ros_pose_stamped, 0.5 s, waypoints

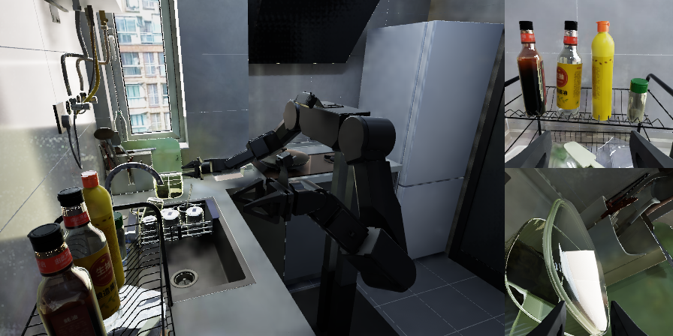R 579 -537 124, 95 -29 -13, -7 -59 80, 32. L 530 351 367, 99 11 10, 11 -99 0, 59. Base. Camera 687 893 649, -29 -89 -34, -95 31 0
right_pose: {position: {x: 0.5785, y: -0.5374, z: 0.1241}, orientation: {x: 0.714, y: 0.238, z: 0.536, w: 0.382}}
right_gripper: {position: 0.0318}
left_pose: {position: {x: 0.5298, y: 0.3507, z: 0.3666}, orientation: {x: -0.669, y: -0.037, z: -0.741, w: 0.040}}
left_gripper: {position: 0.0587}
base: {forward: 0.0000, left: 0.0000, turn_left: 0.000}

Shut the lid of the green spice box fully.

right_pose: {position: {x: 0.5147, y: -0.5231, z: 0.1455}, orientation: {x: 0.740, y: 0.159, z: 0.568, w: 0.325}}
right_gripper: {position: 0.0322}
left_pose: {position: {x: 0.5300, y: 0.3507, z: 0.3667}, orientation: {x: -0.669, y: -0.037, z: -0.741, w: 0.040}}
left_gripper: {position: 0.0588}
